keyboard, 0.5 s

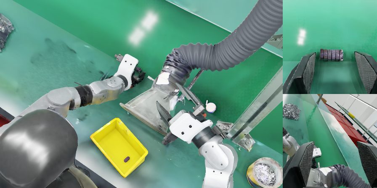R 60 619 292, -57 2 82, 69 -53 49, 56. L -12 949 554, 46 53 71, 84 -1 -54, 51. Camera 964, 0 90 43, 100 0 0

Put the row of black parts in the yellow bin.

R> x1 L> d2 f4 w2
